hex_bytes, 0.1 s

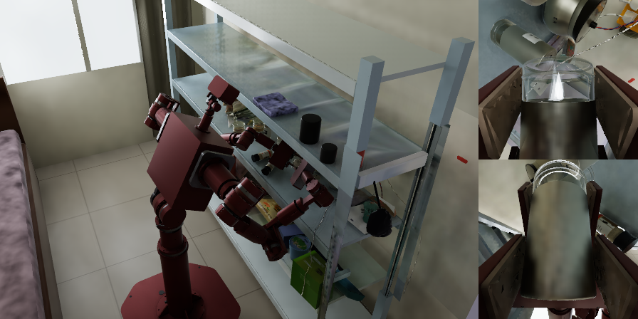R 272 1097 1564, -6 30 95, -52 80 -28, 39. L 292 1123 1599, 84 41 -34, 51 -81 29, 39. Base. Camera 1245, 0 56 83, 100 0 0

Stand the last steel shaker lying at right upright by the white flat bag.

8008008007E380A80AA2F80180F7FD8107FE7FC287800800800
